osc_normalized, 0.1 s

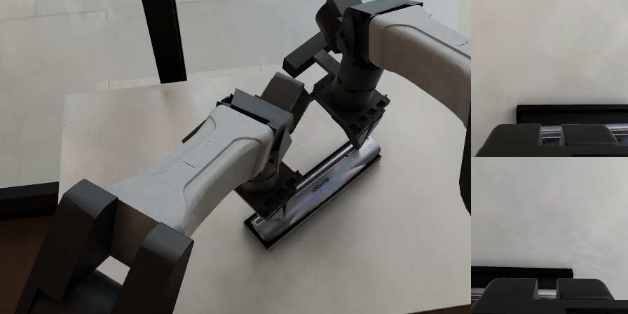R 391 -207 51, 4 0 -100, 51 -86 2, 0. L 296 -59 51, 9 -10 -99, 54 -83 13, 0. Camera 52 54 731, 46 -8 -89, -18 -98 0

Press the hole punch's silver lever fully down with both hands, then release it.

[-0.011, 0.002, 0.045, -0.003, 0.013, 0.005, 1.00, 0.001, 0.000, 0.045, 0.000, 0.000, 0.000, 1.00]
